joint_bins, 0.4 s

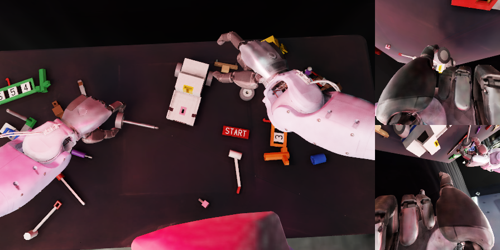R joints 101 -48 -31 97 -66 -33 -16, 545 -96 201, 35 59 -73, -93 28 -22, 65, tips -59 -52 201, -57 -130 203, -28 -75 101, -8 -76 93, 11 -84 84. L joints 96 -54 -41 88 -96 -26 8, 457 194 76, 10 -31 -94, 91 -36 22, 41, tips -51 70 197, -50 123 196, -28 79 96, -7 80 91, 12 87 82. Camera 240 24 946, 20 -2 -98, -11 -99 0

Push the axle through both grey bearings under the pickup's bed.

119 136 127 128 125 114 118 174 128 128 128 128 128 128 128 128 128 128 128 128 128 128 128 116 143 134 102 138 117 143 0 128 128 128 128 128 128 128 128 128 128 128 128 128 128 128
